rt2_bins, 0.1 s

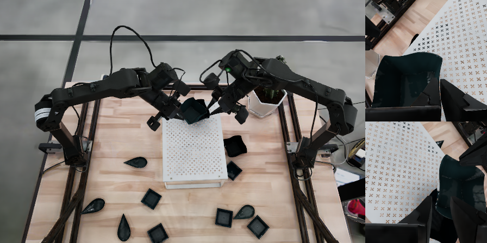R 96 -66 288, -21 64 -73, 59 69 43, 17. L 79 30 264, -19 -65 -74, -68 63 -38, 0. Camera -305 24 1040, 43 0 -90, 1 -100 0

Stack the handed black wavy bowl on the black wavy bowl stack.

0 128 128 128 128 128 128 199 129 127 129 129 128 130 255
